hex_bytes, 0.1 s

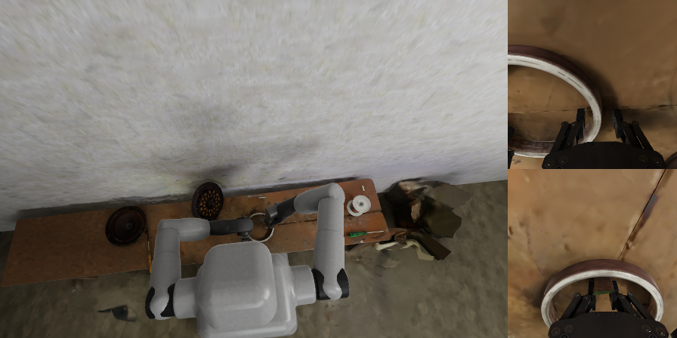R 54 1373 257, -8 100 -4, 45 0 -89, 17. L -67 1374 230, -1 99 14, -100 0 -7, 34. Camera 1393, -1 92 39, 100 1 0

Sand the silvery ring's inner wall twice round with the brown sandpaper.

7F97F68027FB7FE7CEFFF7BC7FA80B81B7FE8EC87B
